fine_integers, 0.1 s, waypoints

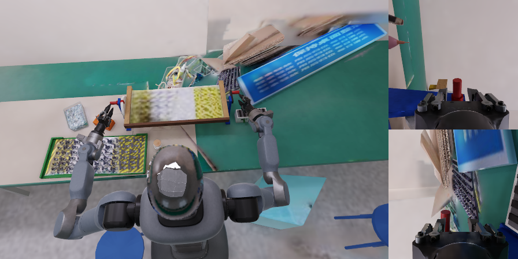R 678 -367 157, 90 23 -37, -37 -5 -93, 41. L 619 406 211, 95 -30 0, 0 0 100, 39. Camera -116 -39 1245, 47 -3 -88, -6 -100 0
67840,-36740,15728,-15869,12883,-8208,4092,61945,40550,21149,13325,9818,9840,3902

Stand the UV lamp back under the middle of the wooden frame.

63821,-38765,16249,-18942,11785,-10877,4634,55283,43159,21390,13439,9827,9808,4028
